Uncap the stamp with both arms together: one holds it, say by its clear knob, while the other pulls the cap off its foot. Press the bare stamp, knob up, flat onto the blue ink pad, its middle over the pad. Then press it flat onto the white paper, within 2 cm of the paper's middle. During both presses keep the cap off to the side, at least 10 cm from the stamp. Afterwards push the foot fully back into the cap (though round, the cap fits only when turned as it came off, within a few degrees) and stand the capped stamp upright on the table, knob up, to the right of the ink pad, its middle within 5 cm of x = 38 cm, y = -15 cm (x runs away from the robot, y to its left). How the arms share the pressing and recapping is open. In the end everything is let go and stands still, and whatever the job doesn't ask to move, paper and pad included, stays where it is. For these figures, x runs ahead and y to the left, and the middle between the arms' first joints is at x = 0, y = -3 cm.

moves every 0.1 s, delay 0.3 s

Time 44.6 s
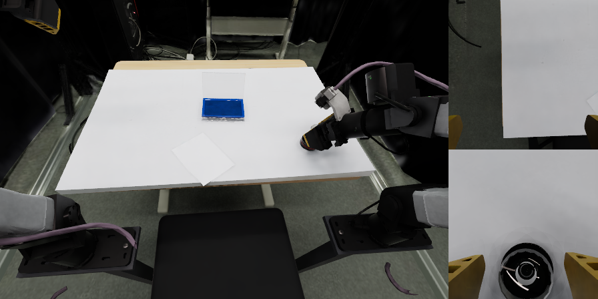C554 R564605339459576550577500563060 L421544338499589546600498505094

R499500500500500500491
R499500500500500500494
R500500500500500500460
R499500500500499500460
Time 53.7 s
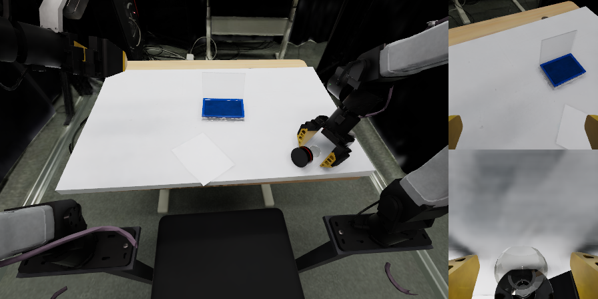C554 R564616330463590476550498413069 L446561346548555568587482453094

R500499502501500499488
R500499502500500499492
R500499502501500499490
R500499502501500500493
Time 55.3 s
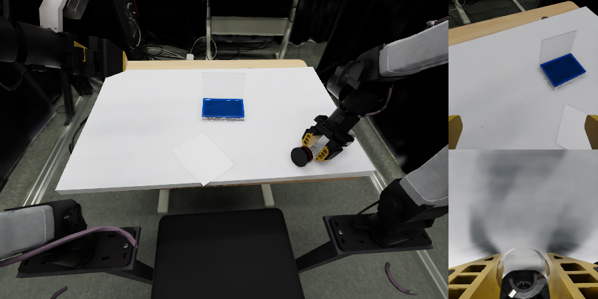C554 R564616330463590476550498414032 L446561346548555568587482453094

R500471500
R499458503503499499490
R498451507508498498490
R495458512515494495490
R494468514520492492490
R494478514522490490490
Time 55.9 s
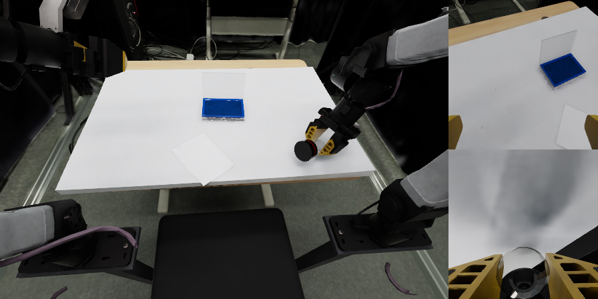C554 R564605331464590476551498414032 L446561346548555568587482453094

R496484515523490488490
R497488518525490487490
R498490518526490486490
R499493517527490485490
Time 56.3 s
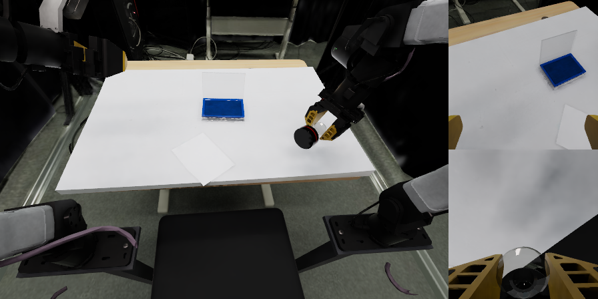C554 R560597334471595491561510421032 L446561346548555568587482453094

R501497514526489483490
R504502511525489482490
R505502512526489481490
R506501512527489481490
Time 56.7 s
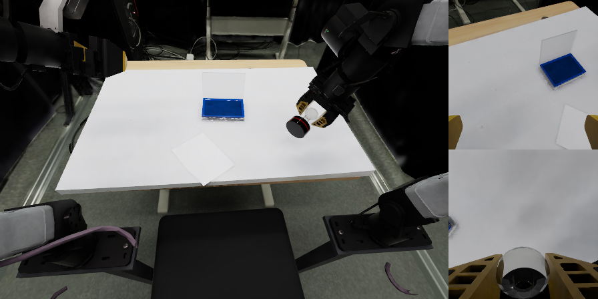C554 R555592342480596519572527436032 L446561346548555568587482453094

R506500513527488480490
R507501513527488479490
R507501513527488479490
R507501513527489478490
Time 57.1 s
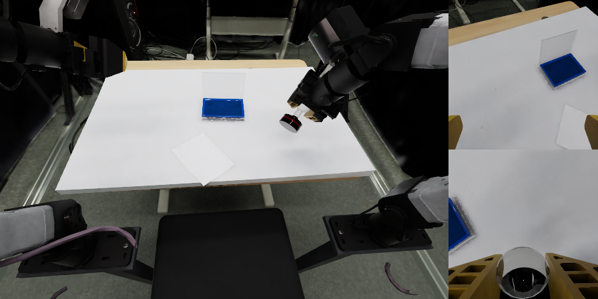C554 R551591348488588546583534457032 L446561346548555568587482453094

R507500512527489478490
R507500511526489477490
R507502510525489476490
R506505509524489476490
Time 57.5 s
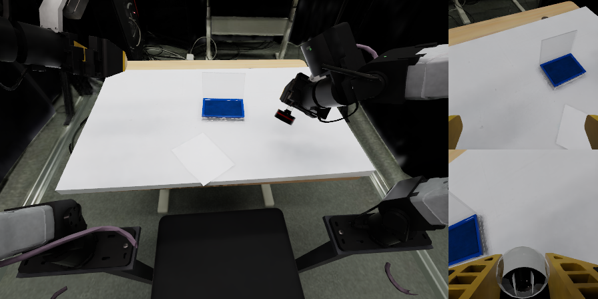C554 R547589354490569571592534480032 L446561346548555568587482453094

R506512508521489475490
R506524505516490474490
R505529504514491475490
R506537502509493479490
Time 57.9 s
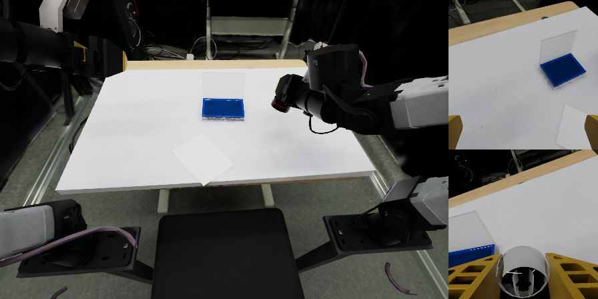C554 R544584360487541590596527502032 L446561346548555568587482453094

R507544499505495481490
R508546496500497485490
R507544494497498489490
R508535494496499493490
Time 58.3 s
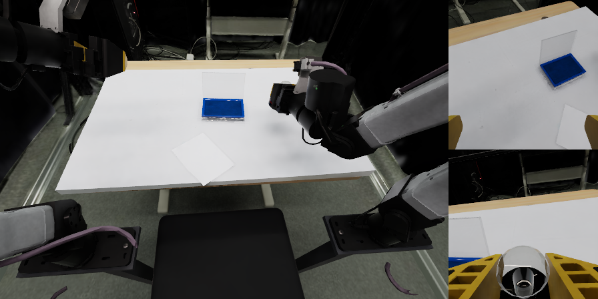C554 R543588363484522596598511514032 L446561346548555568587482453094

R507527494496499495490
R508523494496499496490
R508521494497500497490
R508519494497500497490
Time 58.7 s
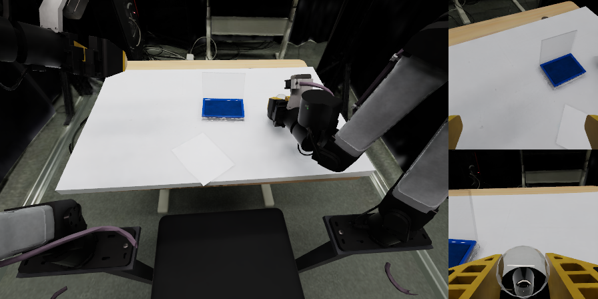C554 R543599363484522596599502516032 L446561346548555568587482453094

R508515494497500496490
R508511494497500497490
R508509494497500497490
R508509494497500497490
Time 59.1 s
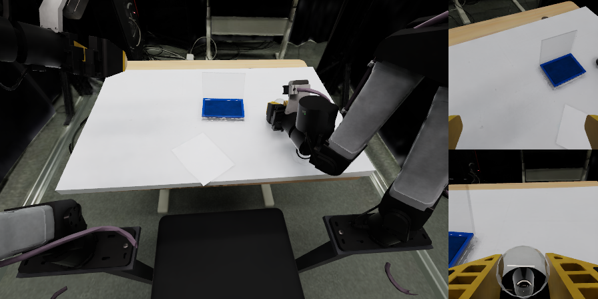C554 R543602363484522596599502516032 L446561346548555568587482453094

R508509494497500497490
R506506496
R503504498
R502503499
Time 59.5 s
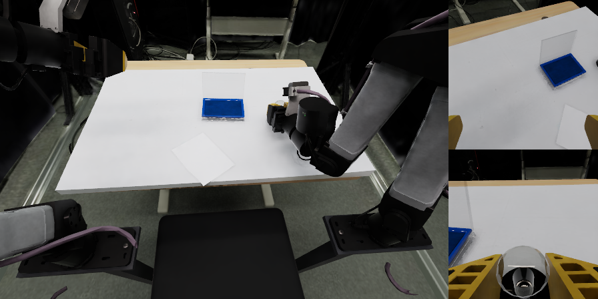C554 R543603363484524596599501516032 L446561346548555568587482453094

R502502499
R502502499
R502502499
R502502499
